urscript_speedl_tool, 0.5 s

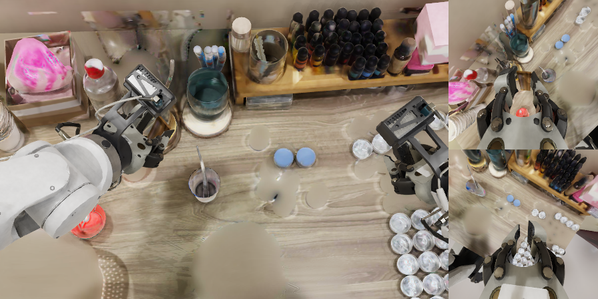R 253 800 247, -38 76 52, 81 0 59, 15. L -102 818 301, 43 69 58, 73 11 -68, 25. Camera 1032, 0 95 31, 100 0 0

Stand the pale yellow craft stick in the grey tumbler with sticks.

speedl(in_tool([0.000, 0.000, 0.000, 0.00, 0.00, 0.00]), a=5) # right
rq_move(225) # right
speedl(in_tool([0.032, -0.118, 0.046, 0.10, 0.45, -0.16]), a=5) # left
rq_move(223) # left
